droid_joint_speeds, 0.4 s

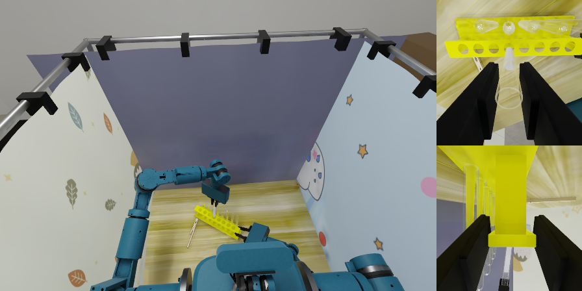R joints 88 -93 53 103 26 -43 -32, 356 -50 82, 49 77 -41, -84 54 0, 34. L joints -18 98 27 -72 -122 74 -36, 457 78 234, -10 5 -99, -55 -84 1, 16. Camera -77 71 1258, 68 -3 -73, -5 -100 -2

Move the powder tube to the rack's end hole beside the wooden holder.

[0.00, 0.00, 0.00, 0.00, 0.00, 0.00, 0.00, 0.60, 0.00, -0.01, -0.04, 0.01, 0.01, 0.04, -0.01, 0.88]
